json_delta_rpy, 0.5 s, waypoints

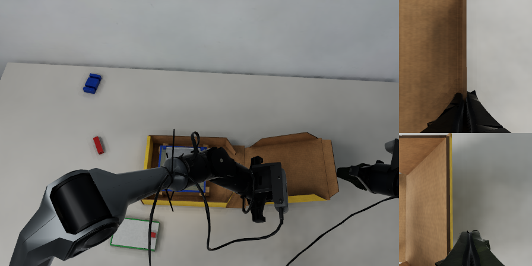R 304 -342 96, 41 55 -73, 3 -80 -59, 0. L 244 -194 72, -4 -72 -69, -100 0 6, 3. Camera 14 -31 821, 45 3 -89, 6 -100 0

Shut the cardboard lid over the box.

{"right": {"position": {"x": 2.6, "y": 20.5, "z": 2.1}, "rotation": {"roll": -0.7, "pitch": 0.1, "yaw": -0.1}}, "left": {"position": {"x": 0.3, "y": 0.4, "z": 0.0}, "rotation": {"roll": 0.0, "pitch": -0.1, "yaw": 0.1}, "grip": 0.00}}
